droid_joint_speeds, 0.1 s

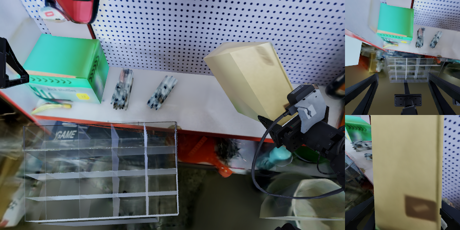R joints -33 60 26 -5 -50 -51, 294 -266 159, 84 37 -40, 50 -81 31, 72. L joints 13 78 98 -83 6 10, 279 275 312, 45 0 -89, 1 -100 1, 98. Camera 56 -3 550, 51 -4 -86, -5 -100 2

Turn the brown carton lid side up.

[0.16, -0.03, -0.05, 0.14, 0.39, -0.76, 0.38, 0.00, 0.00, 0.00, 0.00, 0.00, 0.00, 0.00]
